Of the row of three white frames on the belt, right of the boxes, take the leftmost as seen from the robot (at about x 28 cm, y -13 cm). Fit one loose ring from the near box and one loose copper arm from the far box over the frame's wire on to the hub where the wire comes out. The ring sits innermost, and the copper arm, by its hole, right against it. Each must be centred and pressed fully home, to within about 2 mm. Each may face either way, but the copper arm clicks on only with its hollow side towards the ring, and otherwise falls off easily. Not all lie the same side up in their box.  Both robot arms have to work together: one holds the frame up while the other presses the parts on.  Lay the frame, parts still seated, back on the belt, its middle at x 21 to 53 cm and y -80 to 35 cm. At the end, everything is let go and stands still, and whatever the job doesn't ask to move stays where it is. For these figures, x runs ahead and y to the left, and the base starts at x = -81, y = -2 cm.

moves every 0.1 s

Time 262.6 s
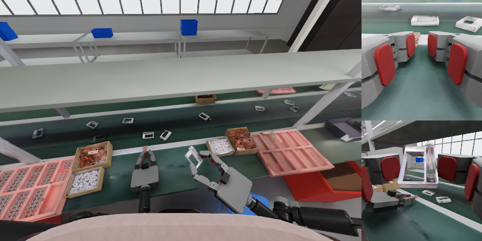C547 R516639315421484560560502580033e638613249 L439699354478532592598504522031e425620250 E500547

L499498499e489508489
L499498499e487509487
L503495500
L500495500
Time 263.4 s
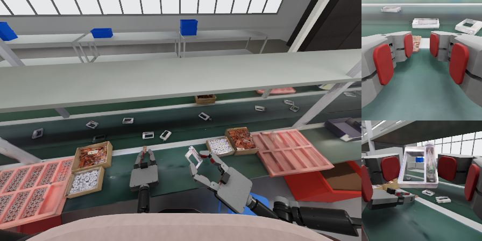C547 R516639315421484560560502580033e638613249 L439695354478533592597504522037e418625242 E500547

L499489500
L498493500
L498497501
L499498501
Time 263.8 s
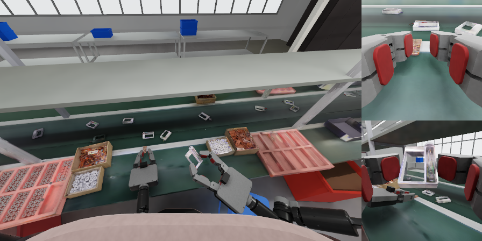C547 R516639315421484560560502580033e638613249 L439694353478533592597504522037e416626240 E500547

L499498501
L498499501
L499498501
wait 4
Le493500513
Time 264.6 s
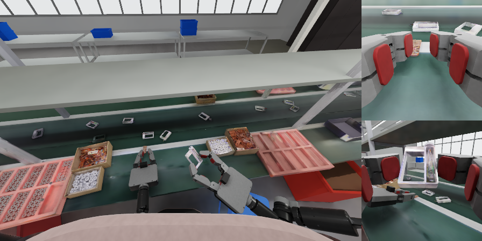C547 R516639315421484560560502580033e638613249 L438694353478533592597504522036e416626240 E500547

Le490498527
L503499501e498500503
L499496502e497500506
L487493504503498502500e497501501
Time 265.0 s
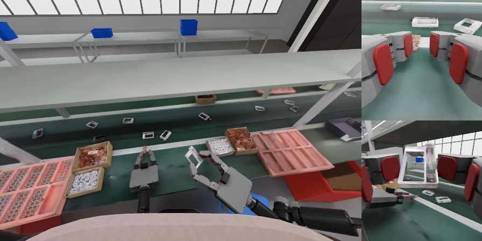C547 R516639315421484560560502580033e638613249 L440694353479533592598503521036e415625244 E500547

L495493505502501502500e495499509
L490500500e497501499
Le499499506
L493505496e502500498
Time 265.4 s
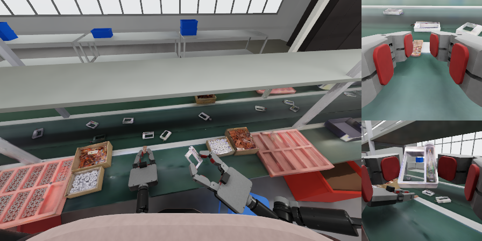C547 R516639315421484560560502580033e638613249 L439693354479532592598504521036e414625245 E500547

L501503499e500499504
L495505497e502500497
L501503499e500499504
L495505497e503500497
